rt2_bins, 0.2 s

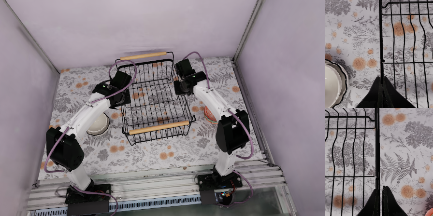R 431 -173 177, 48 7 -87, 11 -99 -2, 2. L 395 132 181, 47 7 -88, 10 -99 -2, 2. Camera -128 -38 1000, 48 -3 -87, -9 -100 -2

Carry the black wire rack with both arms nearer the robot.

0 119 128 115 128 129 128 255 119 129 115 128 129 127 255
